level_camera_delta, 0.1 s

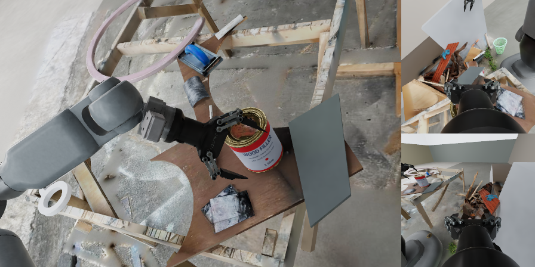R 374 563 -122, 4 59 81, 100 1 -6, 101. L -162 555 359, 64 76 -13, -63 41 -66, 101. Camera 706, -38 71 59, 89 46 0

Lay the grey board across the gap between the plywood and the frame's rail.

L520503485511511511500
